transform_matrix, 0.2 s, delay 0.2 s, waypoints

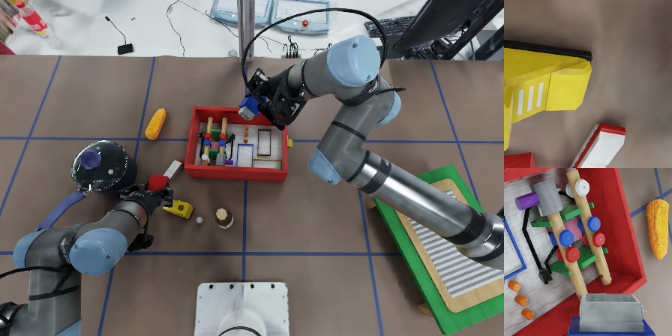R 590 -39 254, 34 51 -79, 33 72 61, 50. L 392 252 104, 64 1 -77, 13 99 12, 50. Camera 188 -20 788, 36 -1 -93, 0 -100 1
right matrix: -0.878 0.335 0.342 0.590 0.473 0.718 0.511 -0.039 -0.074 0.611 -0.788 0.254; gripper: 0.050
left matrix: -0.761 0.126 0.636 0.392 0.172 0.985 0.011 0.252 -0.625 0.118 -0.771 0.104; gripper: 0.050

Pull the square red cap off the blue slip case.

right matrix: -0.878 0.335 0.342 0.590 0.473 0.718 0.510 -0.039 -0.075 0.610 -0.789 0.254; gripper: 0.010
left matrix: -0.820 0.017 0.573 0.357 0.017 1.000 -0.006 0.321 -0.573 0.005 -0.820 0.080; gripper: 0.010
